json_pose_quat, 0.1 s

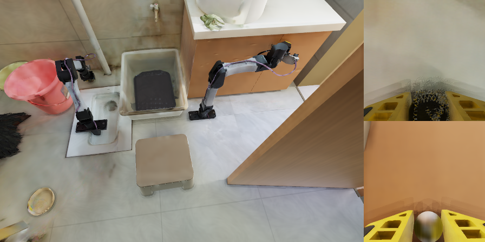R 133 -870 472, 68 -73 -1, 0 1 -100, 26. L 464 468 0, 33 5 -94, 14 -99 0, 32. Camera -695 -140 1164, 50 -8 -86, -12 -99 2
{"right": {"position": [0.133, -0.870, 0.472], "rotation": [0.261, -0.258, 0.662, -0.653], "gripper": 0.026}, "left": {"position": [0.464, 0.468, 0.000], "rotation": [0.012, -0.983, -0.071, -0.168], "gripper": 0.032}}

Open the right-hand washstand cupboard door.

{"right": {"position": [0.130, -0.871, 0.469], "rotation": [0.262, -0.258, 0.665, -0.650], "gripper": 0.020}, "left": {"position": [0.452, 0.466, -0.003], "rotation": [0.008, -0.987, -0.069, -0.147], "gripper": 0.027}}
